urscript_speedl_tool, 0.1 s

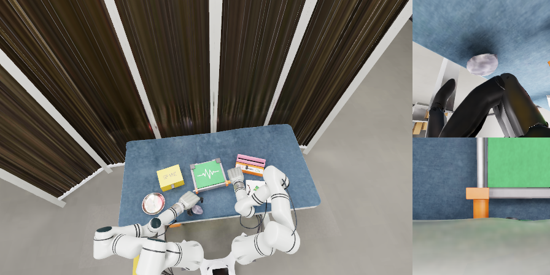R 129 1226 496, -20 98 -4, -24 -1 97, 17, tips -16 98 106, -35 114 133, -30 86 77, -42 85 60, -61 80 54. L -89 1244 340, 40 86 -32, 62 0 78, 81, tips 15 79 130, 33 146 144, 31 83 84, 45 84 68, 61 80 58. Camera 1296, -2 83 55, 100 3 0

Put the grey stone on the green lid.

speedl(in_tool([0.003, -0.011, 0.008, 0.00, 0.00, 0.00]), a=5) # right
rq_move(255) # right
set_thumb([0.000, 0.000, 0.000]) # right
set_index([0.000, 0.000, 0.000]) # right
set_middle([0.000, 0.000, 0.000]) # right
set_ring([0.000, 0.000, 0.000]) # right
set_little([0.000, 0.000, 0.000]) # right
speedl(in_tool([0.030, 0.005, 0.055, -0.09, -0.01, -0.19]), a=5) # left
rq_move(43) # left
set_thumb([0.000, 0.000, 0.000]) # left
set_index([0.000, 0.000, 0.000]) # left
set_middle([0.000, 0.000, 0.000]) # left
set_ring([0.000, 0.000, 0.000]) # left
set_little([0.000, 0.000, 0.000]) # left
